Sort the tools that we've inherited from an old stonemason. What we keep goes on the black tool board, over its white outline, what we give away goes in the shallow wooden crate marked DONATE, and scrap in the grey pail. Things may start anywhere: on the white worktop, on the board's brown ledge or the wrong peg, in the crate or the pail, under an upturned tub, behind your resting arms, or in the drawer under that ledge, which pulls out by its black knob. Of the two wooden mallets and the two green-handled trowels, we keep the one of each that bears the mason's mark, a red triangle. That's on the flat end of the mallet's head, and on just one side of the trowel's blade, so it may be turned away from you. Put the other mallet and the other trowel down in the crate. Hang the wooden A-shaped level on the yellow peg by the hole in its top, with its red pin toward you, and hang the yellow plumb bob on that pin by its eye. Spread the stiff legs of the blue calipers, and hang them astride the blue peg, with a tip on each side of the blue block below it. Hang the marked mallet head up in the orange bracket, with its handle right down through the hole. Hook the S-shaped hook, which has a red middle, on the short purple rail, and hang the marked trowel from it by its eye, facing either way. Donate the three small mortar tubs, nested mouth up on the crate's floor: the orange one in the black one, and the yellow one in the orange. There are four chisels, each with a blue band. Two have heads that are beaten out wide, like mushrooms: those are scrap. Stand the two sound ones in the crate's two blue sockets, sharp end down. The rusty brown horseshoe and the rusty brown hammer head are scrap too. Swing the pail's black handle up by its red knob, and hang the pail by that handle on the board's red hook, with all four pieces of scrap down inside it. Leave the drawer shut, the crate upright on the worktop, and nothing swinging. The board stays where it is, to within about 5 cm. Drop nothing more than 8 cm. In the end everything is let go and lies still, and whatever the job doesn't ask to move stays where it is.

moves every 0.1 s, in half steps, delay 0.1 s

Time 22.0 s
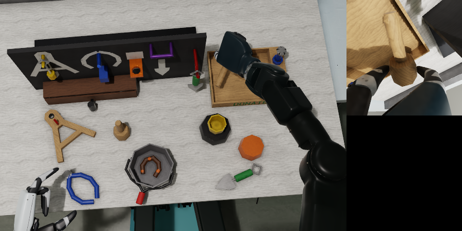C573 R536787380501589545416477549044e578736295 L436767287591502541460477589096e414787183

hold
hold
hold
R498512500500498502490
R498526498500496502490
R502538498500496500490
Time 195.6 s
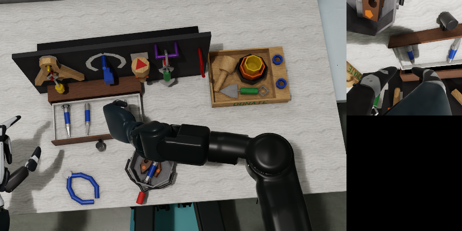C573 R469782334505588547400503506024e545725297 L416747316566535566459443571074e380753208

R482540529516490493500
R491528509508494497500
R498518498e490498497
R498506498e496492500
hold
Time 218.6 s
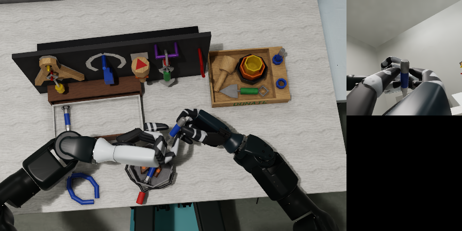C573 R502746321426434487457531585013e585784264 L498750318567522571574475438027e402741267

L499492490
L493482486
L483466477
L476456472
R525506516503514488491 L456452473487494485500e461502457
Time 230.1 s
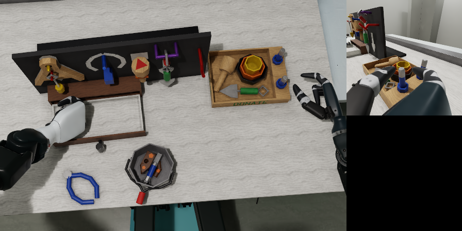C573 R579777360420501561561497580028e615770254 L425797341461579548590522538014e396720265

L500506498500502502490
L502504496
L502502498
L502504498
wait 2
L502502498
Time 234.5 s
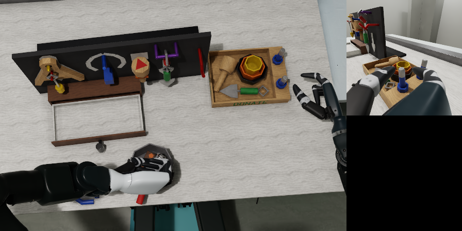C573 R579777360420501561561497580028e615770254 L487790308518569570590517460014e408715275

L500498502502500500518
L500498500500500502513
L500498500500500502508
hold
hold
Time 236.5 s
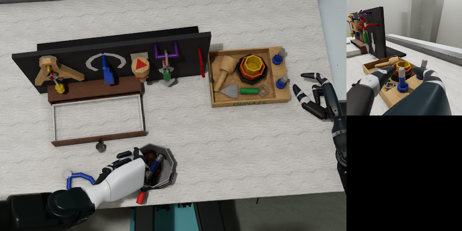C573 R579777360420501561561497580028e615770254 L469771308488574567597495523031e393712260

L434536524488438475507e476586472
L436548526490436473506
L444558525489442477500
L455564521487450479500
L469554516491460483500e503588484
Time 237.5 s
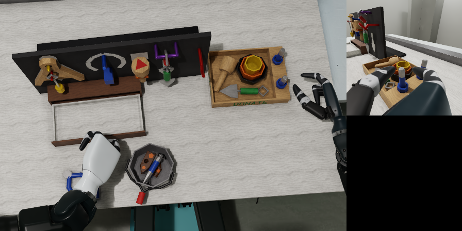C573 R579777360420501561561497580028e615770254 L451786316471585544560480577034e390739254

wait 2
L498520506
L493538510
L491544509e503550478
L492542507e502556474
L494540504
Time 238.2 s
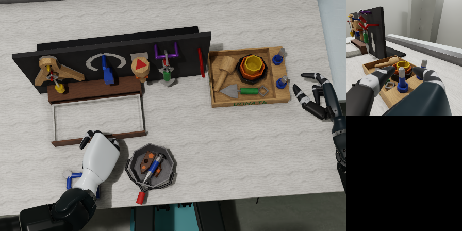C573 R579777360420501561561497580029e615770254 L450792319471585545561480577034e391744252

L494540504
L498526502500500500491
L498512500500500500491e503538478
L500506500500500500484e502540472
L498508498500498498488
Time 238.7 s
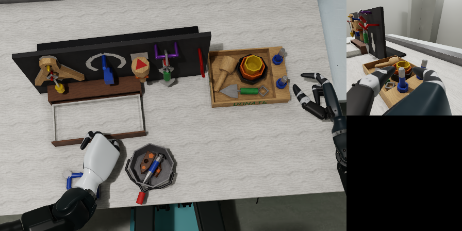C573 R579777360420501561561497580029e615770254 L450796320471585545561480577023e391751249

L496508498498498500480
L498506498498498500484
L498504500500498500486e503522486
L498504500500500500486e503522486
L498506498498500500486
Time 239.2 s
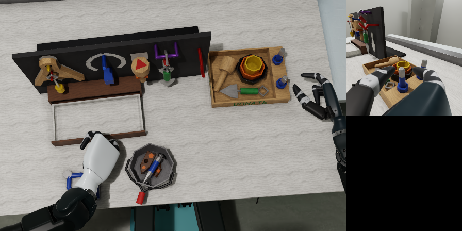C573 R579777360420501561561497580029e615770254 L449797320471585545560480577019e392754247

L498504500
hold
L495502524
L493502550
L490502565
L490500569e522510525
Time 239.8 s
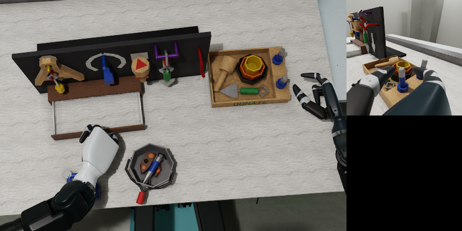C573 R579777360420501561561497580029e615770254 L448797327472585545560479577019e393755249

L490500571e524510528
L490502571
L490502563
L490502558
L494502540
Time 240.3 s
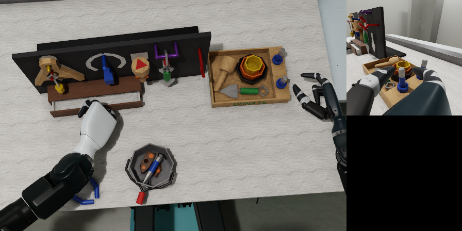C573 R579777360420501561561497580029e615770254 L447797342472585545560479577019e398755255

L494502528
L497502520
L497502520
L497502512
L496504508
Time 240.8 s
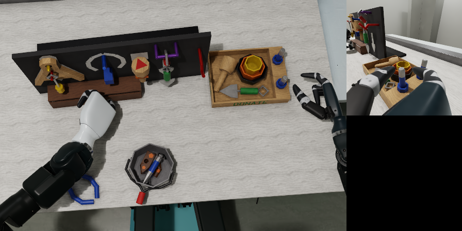C573 R579777360420501561561497580029e615770254 L446797347472585545560480577019e400754258

L496504508
L496504508
L498504508
L498504508
L496504508
L498504508
L498504508
L496504508
L496504508
L498504508
L498504508
L496504508500498502514
L498502508500498500510
L498502508500498500517
L504494502502500500512
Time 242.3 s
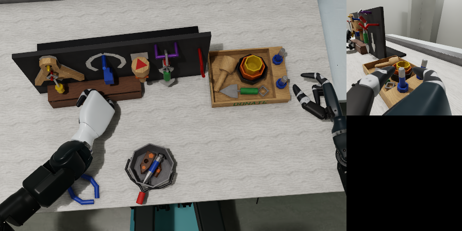C573 R579777360420501561561497580029e615770254 L445798348471585544559481578022e400755259

L506490500502502500508
L504494500
L506482498
L508470497
L510452493
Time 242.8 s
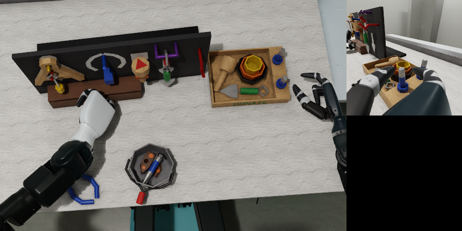C573 R579777360420501561561497580029e615770254 L445797347470585543560481578028e400754259

L511438491
L502430470492502498500
L495428450482504493500
L479440421476506493494
L468454400473506490494
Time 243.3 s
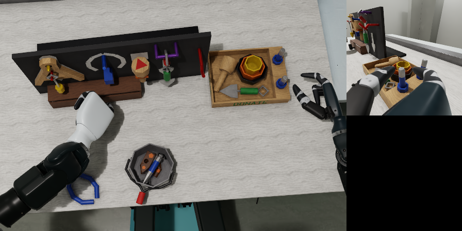C573 R579777360420501561561497580029e615770254 L446785336476592531560489579028e394745255

L463478387468504492488
L461494383468504492489
L467514386468504492490
L471526388470504492495e460458435
L480534403472504492500e471466450
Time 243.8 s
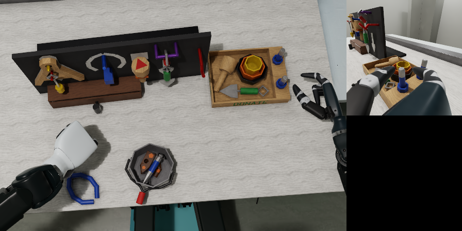C573 R579777360420501561561497580029e615770254 L439786309486599505562505578010e383735243

L485538417474504494500
L494534439480504497500
L501528454484504497500
L504514474492502498500
L503504490
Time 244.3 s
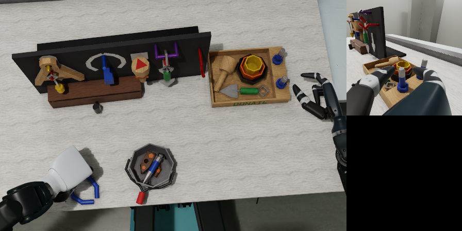C573 R579777360420501561561497580029e615770254 L437793296489599489563516576010e380732237

L504498496
L504496498
L504496498
L502496498
hold
hold
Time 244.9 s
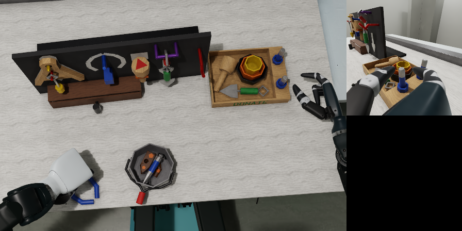C573 R579777360420501561561497580029e615770254 L438794295489599489564516575010e380733236

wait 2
L500522500
L500546500
L502556498
L502556496
L502530498500500496516e502504502
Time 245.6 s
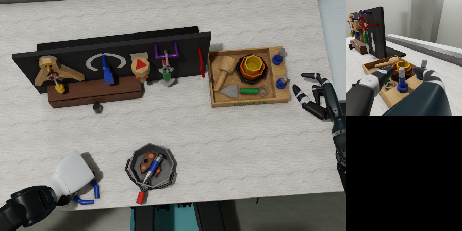C573 R579777360420501561561497580029e615770254 L438801295489599490565514575010e380735236

L500510498504500494516e496488498
L496498502506500494526
L494498502506498494521
L494500502506498496526
L494504500506498496518
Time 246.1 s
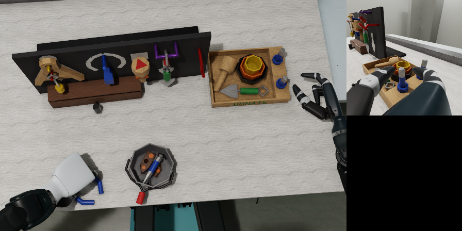C573 R579777360420501561561497580029e615770254 L439801296496600496565506575041e379735235

L496506498504500496519
L494508496502500498513e498488498
L494510494498498500508e498488502
L494510494498500502505
L494510494
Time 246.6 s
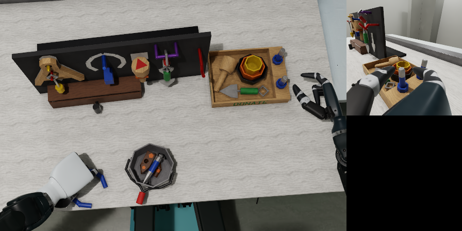C573 R579777360420501561561497580029e615770254 L439801297499600500565501576055e379734234

L494510494
L494510494
L494508494
L494508494
L494508494
L496508494
L494508494
L494508494
L496508494
L496508494
L494508494
L496508494
L496508494496498502488
L496508494496498502488
L494482494498500502494
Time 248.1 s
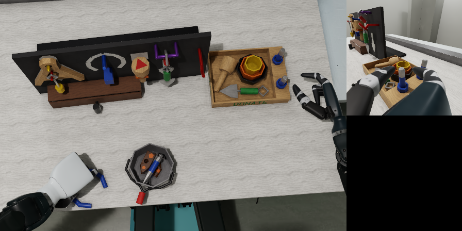C573 R579777360420501561561497580029e615770254 L439801296499600499565501576050e379733233

L496454496
L500438502
L507430512506502498500
L507448516506502498500
L507468514508502499500
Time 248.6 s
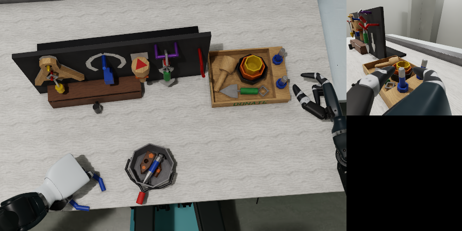C573 R579777360420501561561497580029e615770254 L437794294497600495565506576049e378728232

L507482510506500498500
L507484508
L507484510
L507486510506500496500
L505488508
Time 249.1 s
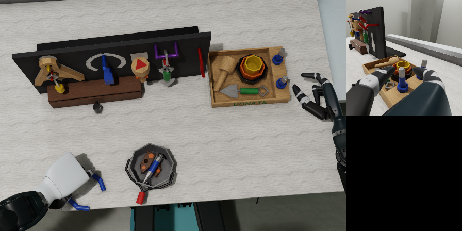C573 R579777360420501561561497580029e615770254 L438792295497600496565505576049e378727232

L504492504
L502496502
hold
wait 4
L495488486495492492500
L490476473489484481500
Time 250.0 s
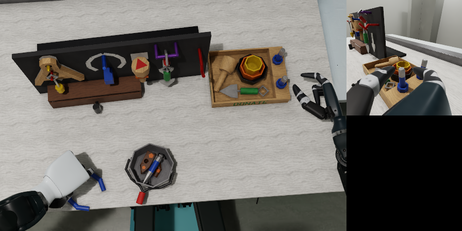C573 R579777360420501561561497580029e615770254 L438791295499600497564503576049e377727231

L473486458487478477493
L459504447486474475493
L461522451485478479500
L466532462487484487500
L481526479490490493500
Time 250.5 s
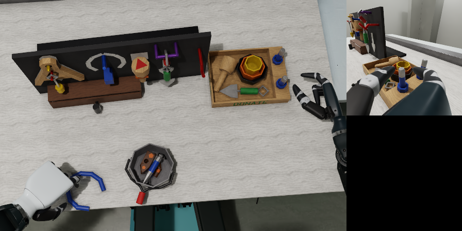C573 R579777360420501561561497580029e615770254 L433789286522597490550498586042e375721221

L493516488494496498500
L496506494
L498504496
L498504498
L498504498
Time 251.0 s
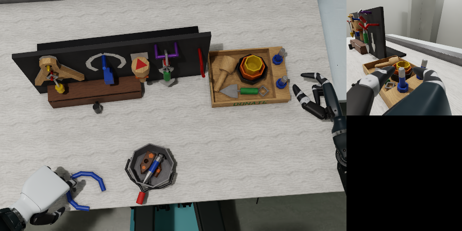C573 R579777360420501561561497580029e615770254 L432790285523597489549499587042e374721220

L498504498
hold
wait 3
L502520498
L504540496
L506546494
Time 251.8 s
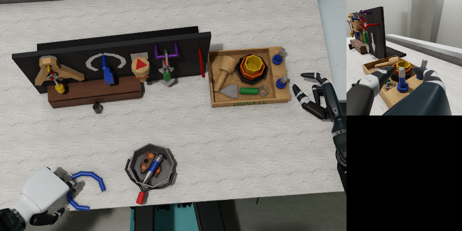C573 R579777360420501561561497580029e615770254 L432794284522597488549499587042e375723220

L506542496
L506536498
L506534498
L504524498500500500486
L502512498500500500486
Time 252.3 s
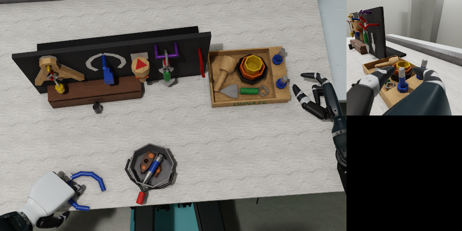C573 R579777360420501561561497580029e615770254 L433802283523597487549500587034e375728221

L502506500502500500480
L502506500502500500487
L502504500500500500483
L502502502500498500489
L500502502500498500492
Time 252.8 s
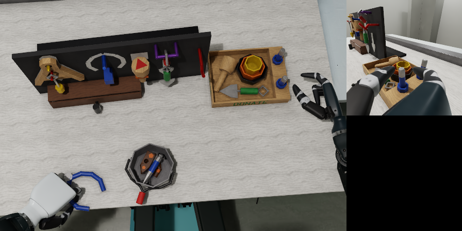C573 R579777360420501561561497580030e615770254 L433803283523597488549500587012e375729221

L500500502502500500492
L500500500502500500492
hold
hold
hold
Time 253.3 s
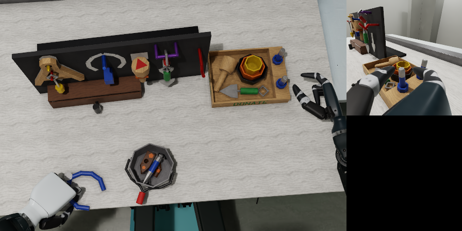C573 R579777360420501561561497580030e615770254 L433803283523597488549499587012e375729221

hold
L500480502
L500460504
L502438534522508505492
L504424566543516513492
L512416591555522515492
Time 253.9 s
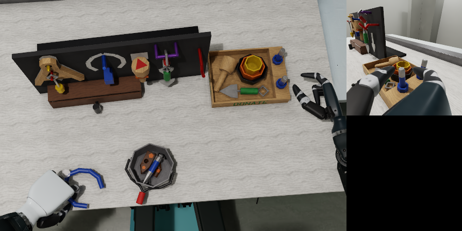C573 R579777360420501561561497580030e615770254 L433797286519598495552495585012e375727221

L516412603563524518492
L519412609565524518492
L521420608565522518492
L525426610565522522492
L529432608563522524492
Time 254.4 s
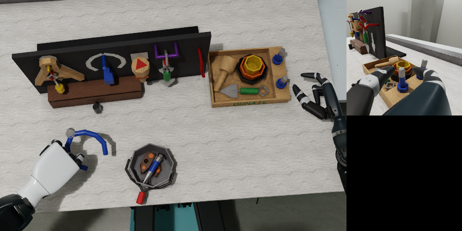C573 R579777360420501561561497580030e615770254 L436779310504590544572467561012e377729227

L531436610560522526492
L531440610560520528492e532548564
L531446610558518530492e538548569
L533450608556516532492
L528456600550514533492
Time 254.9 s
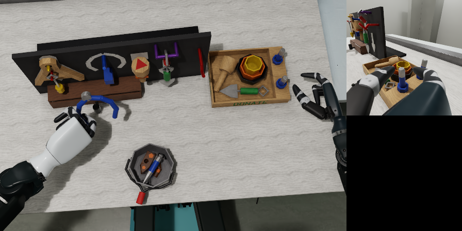C573 R579777360420501561561497580030e615770254 L441767335495555583591467527012e383738241

L526460590544512533492
L520468569532508528492
L517474551523504521492
L510480529513502511492
L505486512506500502492e507506508
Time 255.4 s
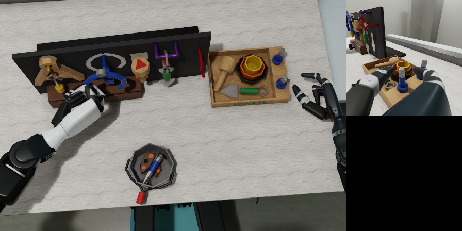C573 R579777360420501561561497580030e615770254 L446761352491526596598486513012e390742253

L502492504
L502494502
L502496502
L502496502
L502496500
hold
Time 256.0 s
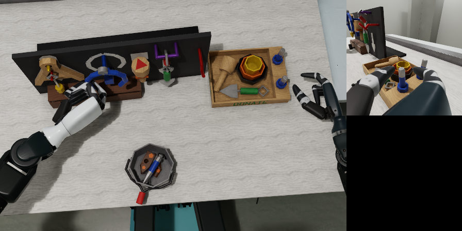C573 R579777360420501561561497580030e615770254 L446760352491526596598486513012e391742254

hold
hold
L499500508
L499500516
L501500522
L501498522
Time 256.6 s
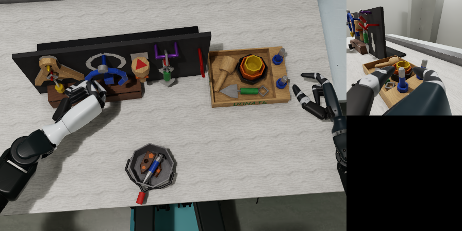C573 R579777360420501561561497580030e615770254 L446761354491526596598486513012e392742256

L498498528
L498498534
L498502532
L500508524502502498492
L503516514502504498492e519526509
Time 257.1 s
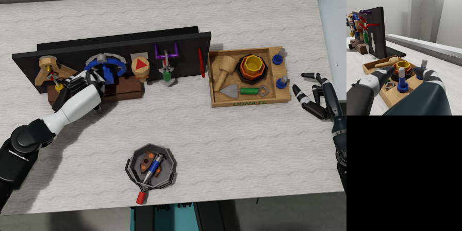C573 R579777360420501561561497580030e615770254 L445762360492526596598486512012e396744259

L501522508e516530503
L500516502
L498512498
hold
hold
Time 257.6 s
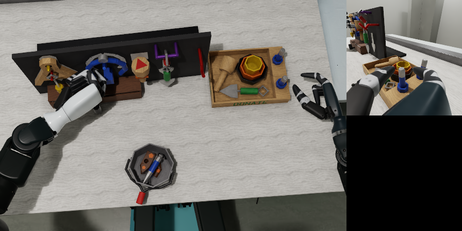C573 R579777360420501561561497580030e615770254 L445764361493526596598485511012e398747260

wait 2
L500500500500502500514
L502500498500502500512
L500498498500500500520
L502498496500500500515
L502500498500500500510
L500500498500500500505
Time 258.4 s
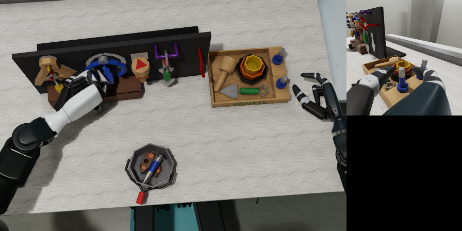C573 R579777360420501561561497580030e615770254 L446764361494525597598485510026e397747260

L499492492
L499482484
L500464470
L501452460e468482468
L516478431485512491500e463490458
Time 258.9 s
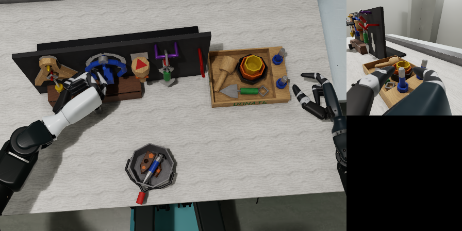C573 R579777360420501561561497580030e615770254 L446758356494525597598485510026e394745256

L530512406469520480500
L537544386461524476505
L538556380459526475505
L538560376459526475507
L538558376459526475506
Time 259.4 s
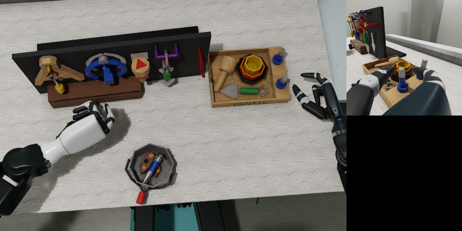C573 R579777360420501561561497580030e615770254 L455764331520550584594465498029e387745245

L540558374459526475507
L540558374459526475506
L544558375457526475506
L546556375456526473505
L545548389459526475500
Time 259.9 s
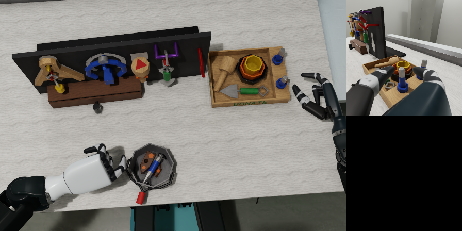C573 R579777360420501561561497580030e615770254 L466775302550566556582443494034e384748236

L540542404461524478500
L535530428469520480500e506512502
L530520444475516482500e505506508
L518512471487508491500
L506504492
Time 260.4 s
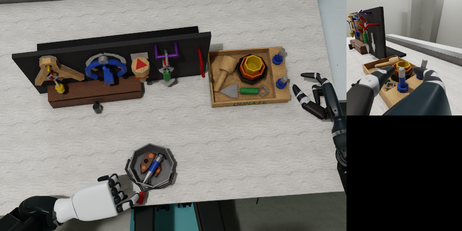C573 R579777360420501561561497580030e615770254 L473782285567568531572431498034e384752234

hold
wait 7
L510516505
L518534507
L520542505
L516540503
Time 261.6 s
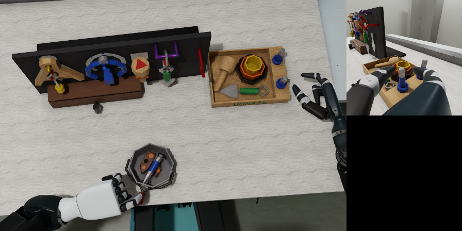C573 R579777360420501561561497580030e615770254 L476785287567567532571430497034e386755236

L514536503e515516515
L514536503e515514517
L510524501498502502491
L506512500500502502491
L502506500500502502484
